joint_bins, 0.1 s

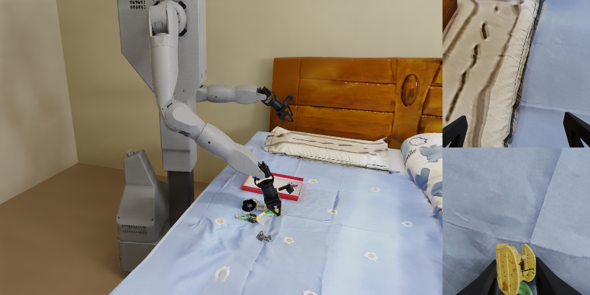R joints -7 -26 25 56 -32 -33 1, 523 -347 19, 39 4 -92, 10 -100 -1, 35. L joints -5 9 0 -96 0 40 0, 597 287 286, 77 7 -63, -3 -99 -15, 89. Torso joints -239. Base. Camera 463 -1918 893, -12 93 -34, 99 12 0

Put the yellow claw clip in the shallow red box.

129 128 127 134 128 125 127 85 128 128 128 128 128 128 128 251 128 128 128 128
